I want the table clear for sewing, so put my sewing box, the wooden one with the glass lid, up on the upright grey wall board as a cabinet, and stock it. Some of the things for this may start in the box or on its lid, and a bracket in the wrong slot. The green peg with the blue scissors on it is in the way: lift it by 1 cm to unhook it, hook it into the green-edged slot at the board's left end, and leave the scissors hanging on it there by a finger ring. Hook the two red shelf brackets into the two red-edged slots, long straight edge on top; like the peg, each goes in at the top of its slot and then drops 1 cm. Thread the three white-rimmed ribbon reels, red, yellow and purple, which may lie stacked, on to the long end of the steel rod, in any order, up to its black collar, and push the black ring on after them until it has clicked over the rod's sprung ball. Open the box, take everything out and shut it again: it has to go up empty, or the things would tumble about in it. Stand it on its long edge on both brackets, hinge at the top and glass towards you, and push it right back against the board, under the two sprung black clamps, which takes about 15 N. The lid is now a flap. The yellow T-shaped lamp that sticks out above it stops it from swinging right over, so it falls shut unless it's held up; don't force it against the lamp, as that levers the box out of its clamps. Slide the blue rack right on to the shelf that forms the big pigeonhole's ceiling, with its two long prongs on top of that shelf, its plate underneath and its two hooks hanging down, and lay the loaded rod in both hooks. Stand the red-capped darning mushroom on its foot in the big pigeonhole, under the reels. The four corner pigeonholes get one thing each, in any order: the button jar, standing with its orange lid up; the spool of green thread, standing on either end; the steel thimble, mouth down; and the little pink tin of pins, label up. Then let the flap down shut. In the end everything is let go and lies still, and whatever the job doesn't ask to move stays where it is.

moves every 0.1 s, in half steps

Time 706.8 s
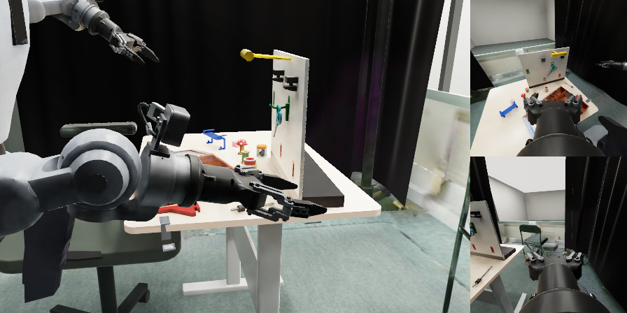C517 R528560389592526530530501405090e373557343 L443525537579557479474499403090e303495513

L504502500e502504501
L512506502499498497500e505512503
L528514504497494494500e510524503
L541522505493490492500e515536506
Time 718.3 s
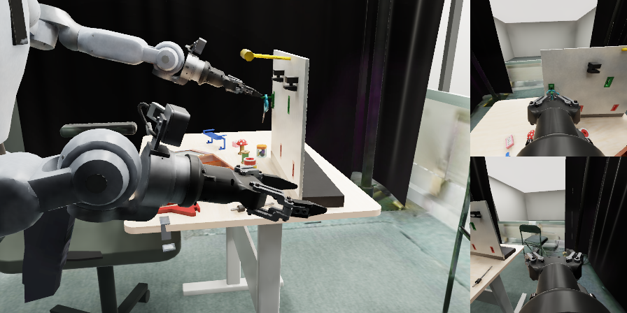C517 R528560389592526530530501405090e373557343 L520551561592538507508501400007e362501551

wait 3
L500504500
L500508500499500502494
L500514500
L497514501
L497512501
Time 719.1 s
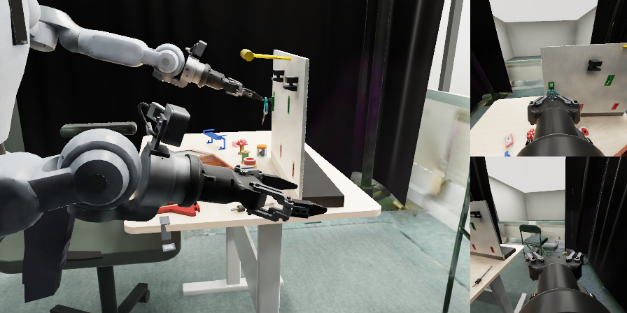C517 R528560389592526530530501405090e373557343 L519553561592539507508500400007e362502551

L497506501
L497506501
L498504499
L498504499
L497504501
L497504501
L498504499
R469514538490492513493 L498504499502500501515
R437526574483482525493 L498504499502500501515
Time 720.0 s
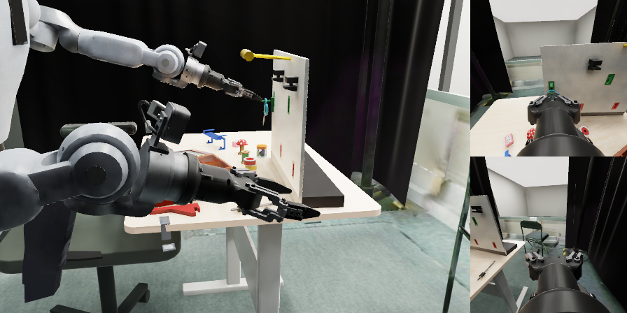C517 R524563393589534531534499406087e375556340 L519554561592539507508501400013e362501551

R421520598482476527487e523490456 L473490498500500500512
R422522596481478529490e617436320 L449474496
R423520599480476528486 L439482486507508508500
R409540598472472532490e742370318 L438500471510516515500
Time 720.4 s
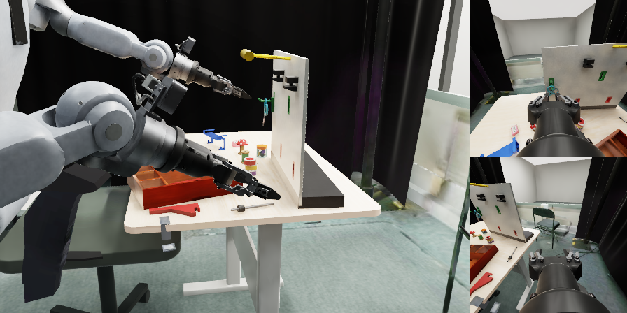C517 R511566412576551539546499411071e394547320 L509552560590542505505503400020e357488553

R396552602467470537487e746374396 L444520457517528526500
R397552595466472536491e730392468 L442540453521536535500
R405540593468472532487e702416526 L449536452521538535500
R420528592475474527491 L449538452521536535500
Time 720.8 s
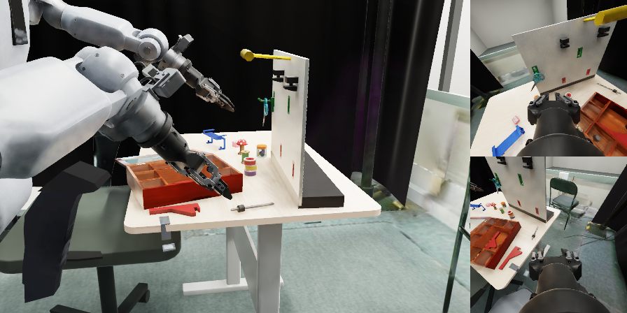C517 R491575431552576538562497422057e435529314 L496561550576564492477515404020e354483553

R429526591480478523487 L448538450522538538506
R429530588482480524491e609470595 L450538446522540538506
R429532584488486516488e575488594 L451538449523540536506
R433532577493494508492 L449542448523540536500
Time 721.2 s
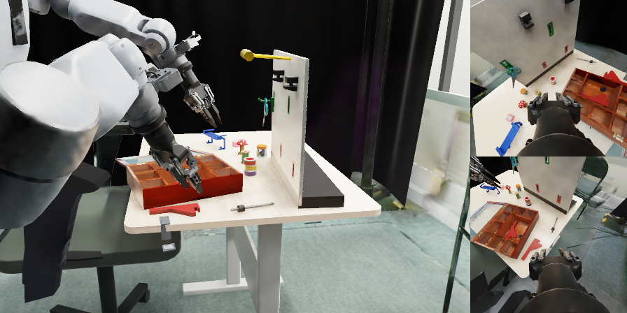C517 R476581449537586535571499429043e453527332 L485570540551585486446519418027e361476555

R417542572503504499492 L449542448522540538500
R416542570512514491500e491546573 L445544448524540539500
R401552563516518488495e472556569 L444546449524540539500
R408548560518520480500 L441548446523540541500
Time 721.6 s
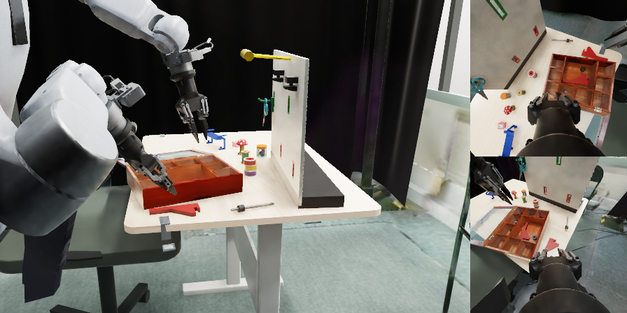C517 R462588463549578538562500421036e451536346 L473579530522597490422511439027e380463555

R433538533509510492500 L441548450523540541505
R466522508 L441548450523540541505
R504500498 L463530472514524524500e598454466
Re491506499 L490510490505508507500e540476482
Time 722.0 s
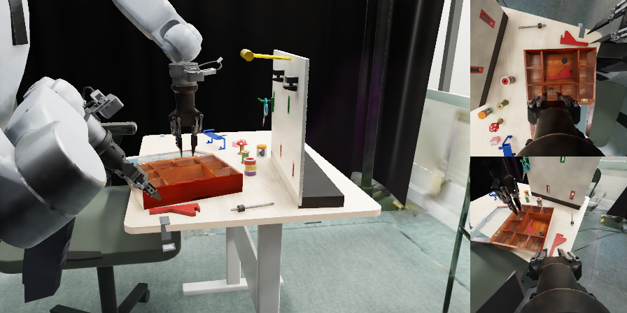C517 R455591466551577539560500420035e446542350 L464586522499600499410499457032e402452550

Re491506499 L499502506
L503498502
L504498500
L504498500
L504498500
hold
R501510503 L503510499
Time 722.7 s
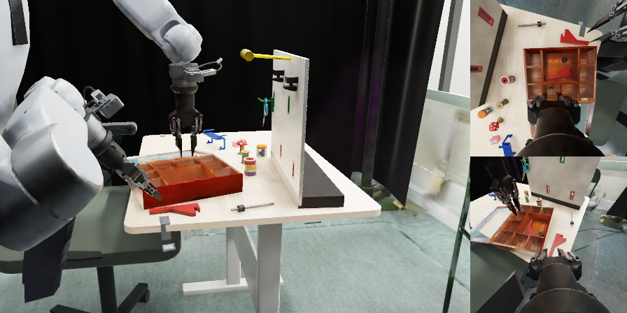C517 R455592466551577539560501420035e445542350 L465586522499600500410500457032e403452550

R501518503 L503524499
R501526503 L497532498
R498528503 L497532498e531492486
R498528503498502499495e477516503 L498530499500502500496e536486481
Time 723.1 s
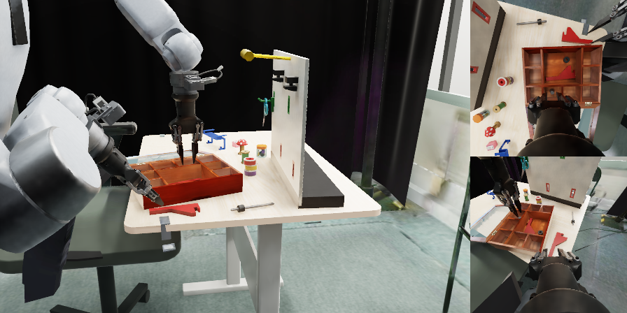C517 R456596466552576539560500420034e444543350 L465592521500600500409500458032e407453548

R497526505500502500495e475520504 L495530504
R496526507499500502495 L494532503500500500495
R502524504 L496534500
R501516503500500500470 L498520499500500500479e523496488
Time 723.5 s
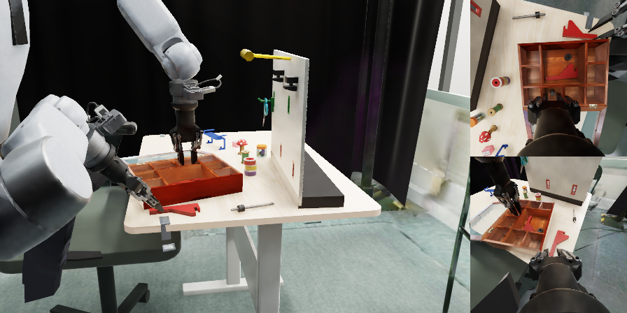C517 R456600467552576538559500419024e441545350 L465598522501600500409501458023e411454547

R497508501500500500471e491506499 L498506499500500500480e519488488
R497504501500500500482 L497500501500500500487
R499502502500500500487 L496502500499500502491
R499502502500500500487 L497502498499500502491
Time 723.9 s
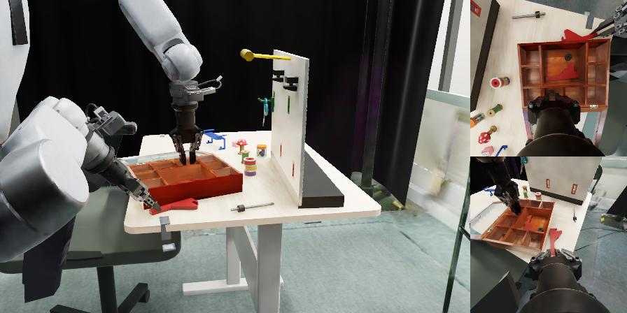C517 R455600467552576538559500419014e440546350 L465598522501600500409501458017e413452546

R500502500499500502487 L496500500500500500491
L497500498
hold
hold
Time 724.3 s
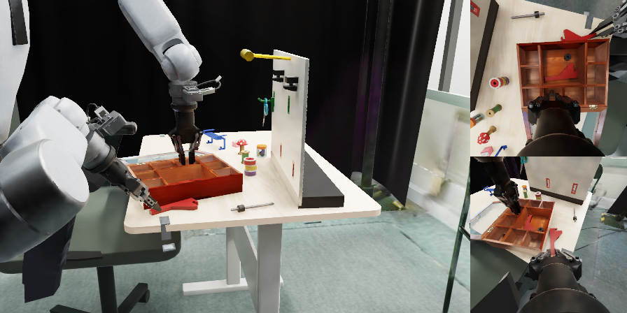C517 R455601467552577538559500419014e441546350 L464598522501600500409501458017e412452546

hold
R508478493 L502482501
R516456484 L502466501
R531444490511504501490 L503450499
R537448500521506503490e493492459 L498446499e492448486
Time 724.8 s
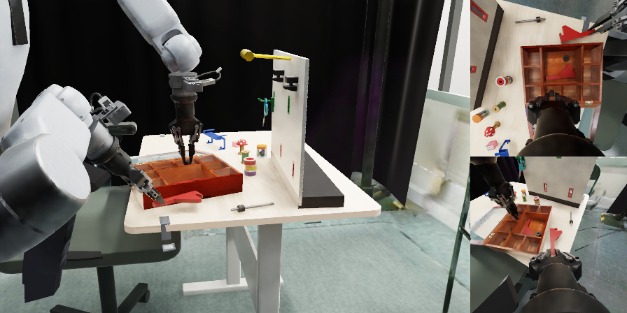C517 R459594466551576540558504419014e441544346 L464591522500600500409500458017e409448546

R547462511536512509490e482496443 L505438507e493438480
R551472520547516515490 L510432519
R563480522553520516490 L528462553
R568484525555520517490 L543492582
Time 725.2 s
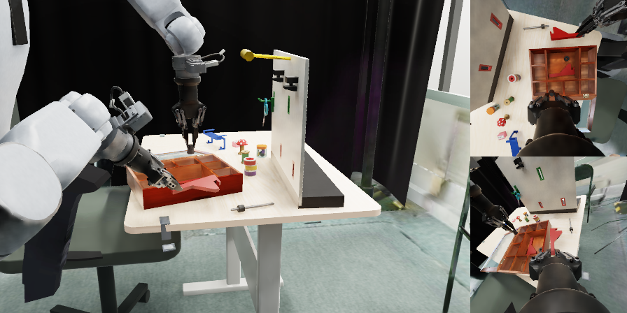C517 R469588471548564560547539421014e437543335 L468582528501600499409500459017e408440543

R569490521555520517490 L550510609e531510490
R570488522556522518490e446520478 L552512610e538518490
R569492521555522520490e441530494 L553512613
R570494522555522520490 L554512611
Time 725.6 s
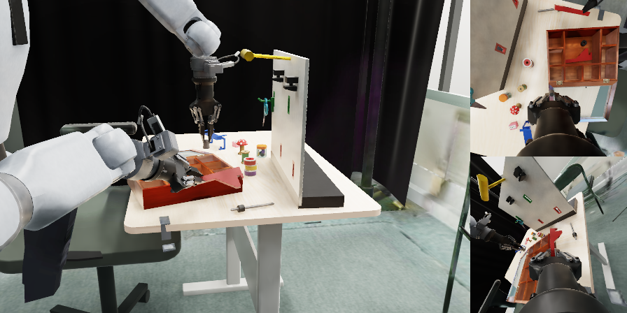C517 R483584477550542576529575440014e427547332 L478584549500600499409500459017e415444542

R571492525556522518490 L556510611
R569494524555522520490 L556510611
R568496523555522520490 L548524594
R569494524556522518490 L540536576
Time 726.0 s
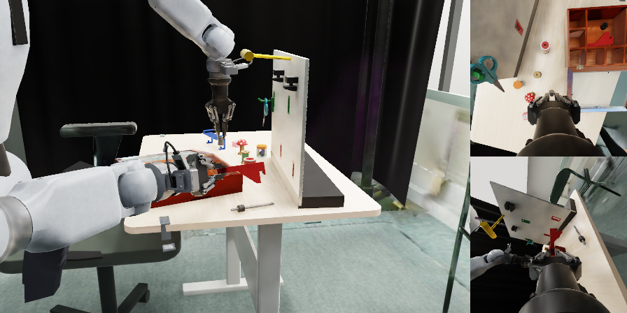C517 R496581483557515580510596475014e419553340 L488588568501600500409501458017e423454540

R569500521550518517490 L519552539
R566502517544516516490 L507560516
R561506510525512509490 L500548500
R554510506509506505490 L501532498
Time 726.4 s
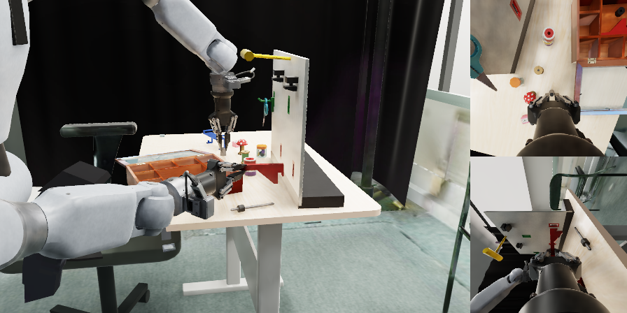C517 R507581487564501577500600499014e416558353 L489598571500600500409500458017e428463539

R535502499 L505512499
R517494498 L504504498
R501496503 L504500500
R501494503 L504500498
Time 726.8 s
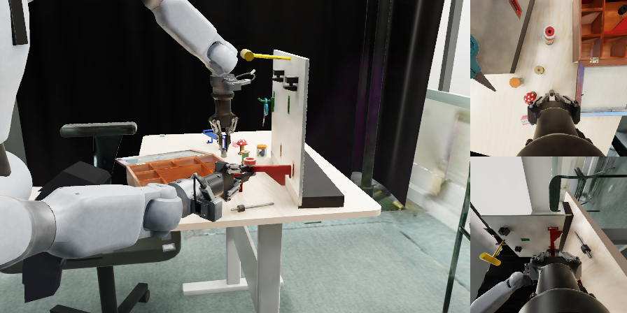C517 R511582487565501576500600500014e418558355 L489599571501600500409501458017e428464539

R501494503
R502494501 L502500497
R502494501
R500496500
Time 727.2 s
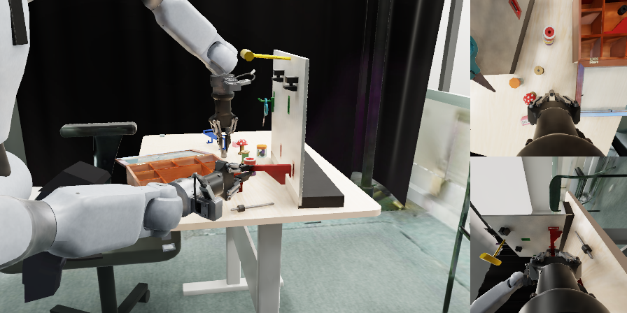C517 R511581487565500576500600500014e418558355 L489599571501600500409501458017e428464539

hold
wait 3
R504498498501500503490
R505496496502498504490
R509498496
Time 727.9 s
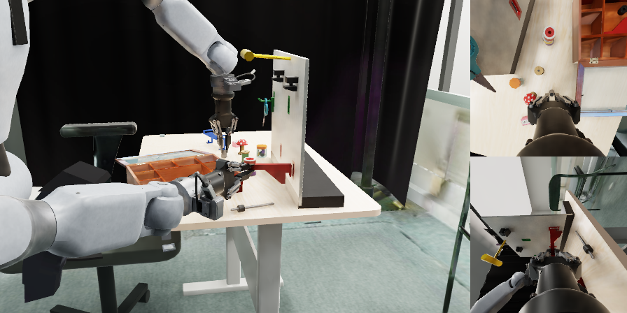C517 R511580487564500577498600501014e418557354 L489599571501600500409501458017e428464539

R510500499
R508502502e523492497
R504502505e525492496
R504504505
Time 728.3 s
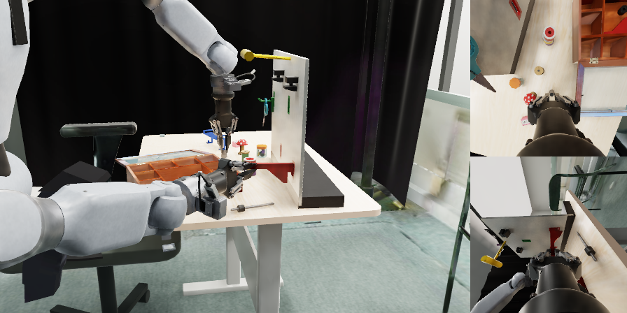C517 R512580487564500577498600502014e421556354 L489599571501600500409501458017e428464539

R505504503
R505504503
R506502501
R506502501e515494497
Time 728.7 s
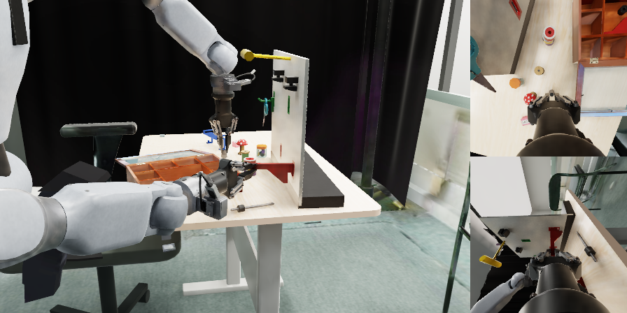C517 R513580488564500577498600502014e422556354 L489599571501600500409501458017e428464539

R504500500e515494497
hold
hold
hold
R507500495499496502490
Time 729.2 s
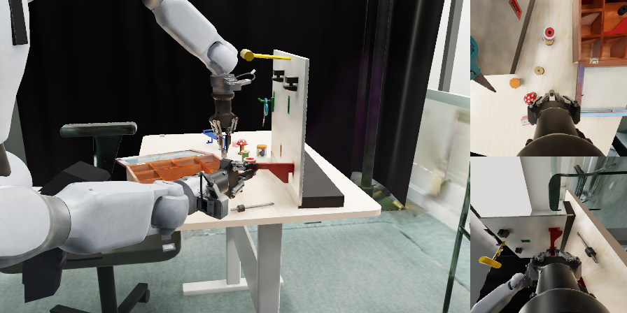C517 R513580488563500577498600501014e424555354 L489599571501600500409501458017e428464539

R512498491500490504490
R518496489499486506490
R519494488499486506490
R514500492501494503490
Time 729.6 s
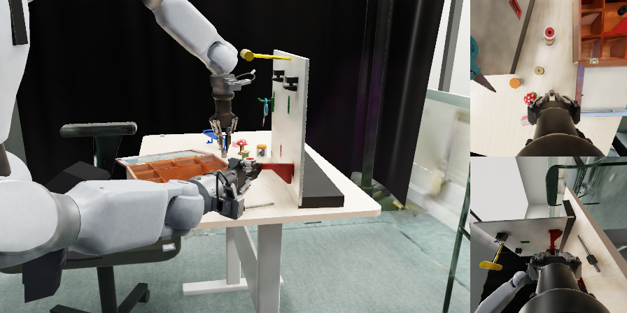C517 R516580486556503583494600501014e428553350 L489599571501600500409501458017e428464539

R506508497
R500516500e512494500
R496518500e513494498
R497518498
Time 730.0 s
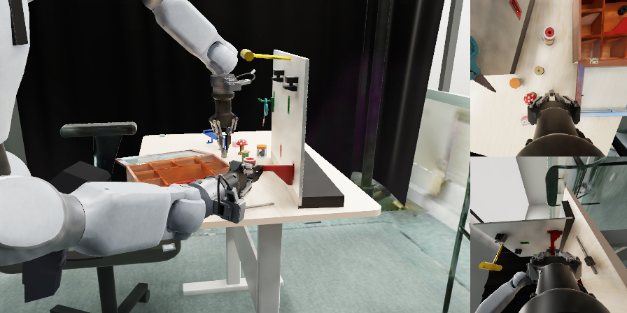C517 R516581486556502583494600502014e430552350 L489599571501600500409501458017e428464539

R498518499
R498516499
R497514501
R497510501
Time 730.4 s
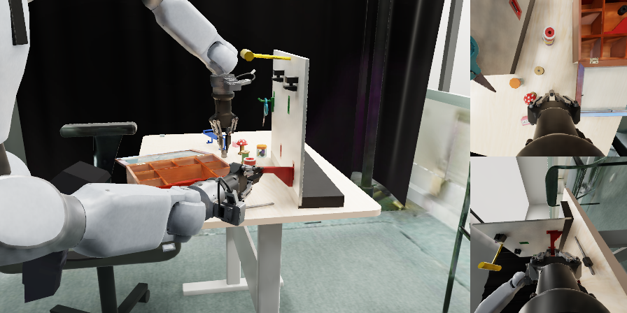C517 R516582486557502582495600502014e430552351 L489599571501600500409501458017e428464539

R497508501
R497508501
R497508501
R497506501
R497504501
R497504501
R497504501
R497504501
hold
R497502501498498499517 L500500500500500500514
R497502501498498499517 L500500500500500500514
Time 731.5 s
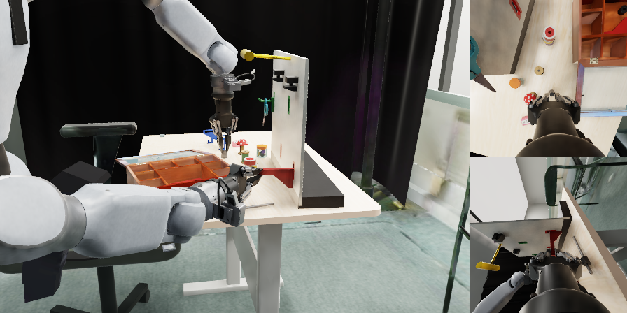C517 R515584486556503583494600500020e430552351 L489599571501600500409501458022e428464539

R500498500500500500514 L500500500500500500511
R506494497500502500505
R506494497
R504494498
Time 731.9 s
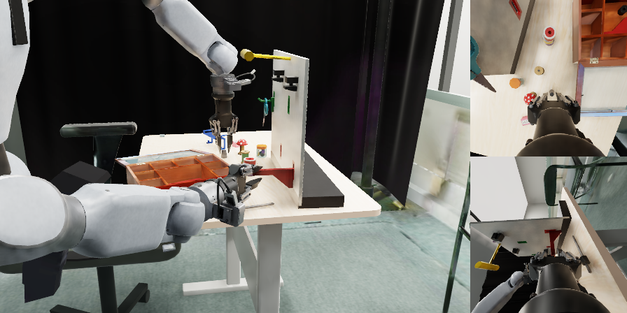C517 R515584486556504583494600500029e430552350 L489599571501600500409501458029e428463539

R503496499
R486492476498498499500 L501472498
R469488454496496500500 L501442498
R467498453477488500500 L512442475490500494505
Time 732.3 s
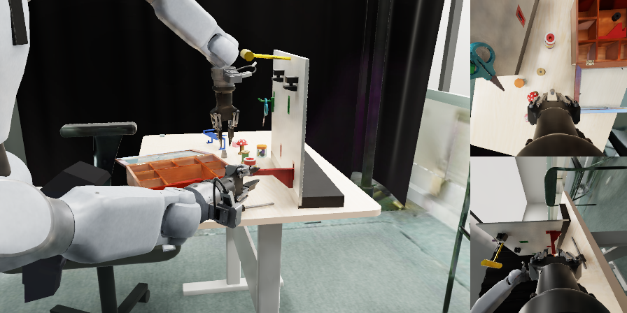C517 R512584480554508584493600495029e430550343 L491592570502600499409501459030e427460539

R469502473462478499500 L520460449479500493505
R481490485454472496500 L530480420471500490512
R485496487449470496500 L544486407467500486509
R485496489446468494500 L543492400463500484513
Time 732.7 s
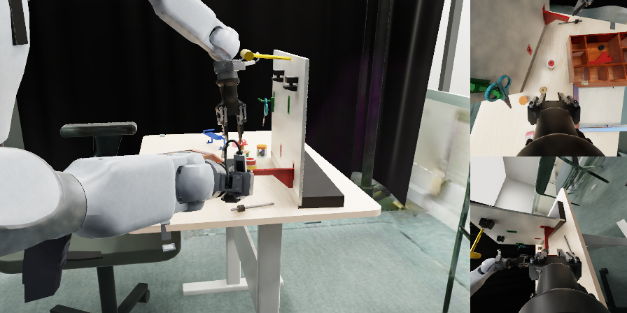C517 R508586475538539584498591459029e439540333 L498587553511597478409501459042e424459541

R486500488445468496500e564452502 L539494403464500486509
R488498489445468496500e564456521 L541494404464502486514
R491498488445468496500 L544492403465502485509
R492498491445468496500 L522498446479500493506
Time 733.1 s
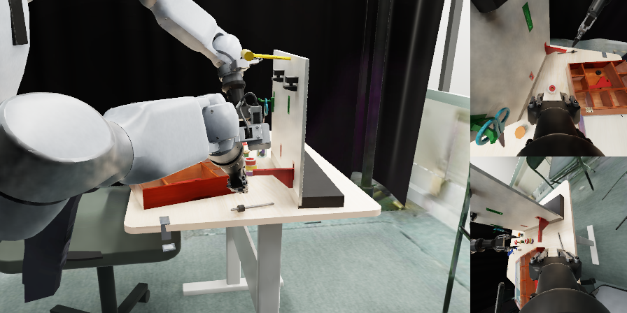C517 R505588471520571568513567427029e453530337 L507585534520587456408501460056e424464542

R491504488445468496500 L503502486494500499500
R493508484444468498500 L498502503
R496508484442470497500
R498508483442470497505
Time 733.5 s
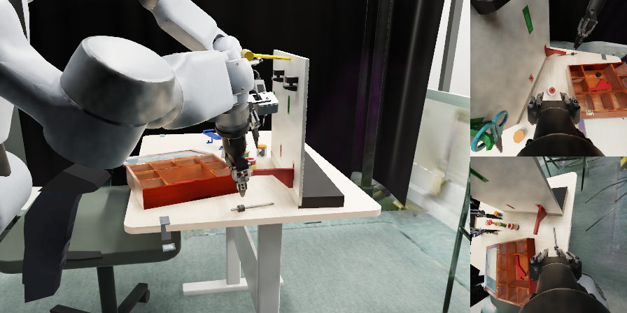C517 R502590468508593537532532411030e466519353 L507585533520587454408500460057e424465542

R494510483442468497505e557412609
R504508489465482496500e537436565
R514502492489496496500
R507506488
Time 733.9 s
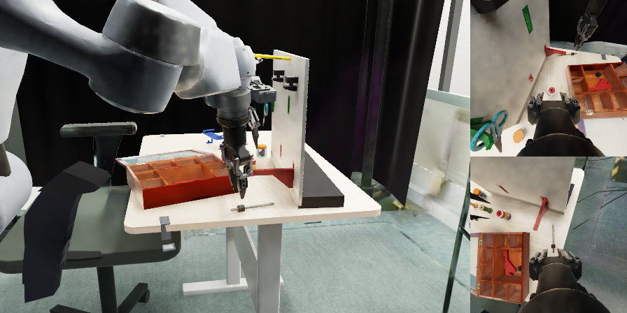C517 R501591467507598519542514411034e472509365 L507585533520587454408500460057e424465542

R501502494
R499502497
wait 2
R501522503 L505518491
R501542505 L507536483
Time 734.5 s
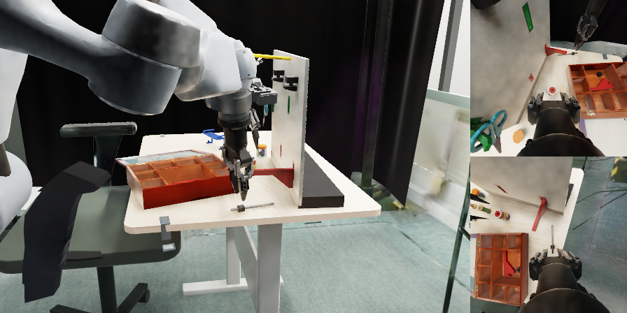C517 R502593467507598519542514410034e472510365 L508587533521587455409501460057e425466541

R500554504500498500494e503494515 L508546474499500502494
R502552504498498499494e506484517 L509542475499500502494
R508528498497500498468 L506524485500500500465
R504508500498500499470 L504508493500500500468
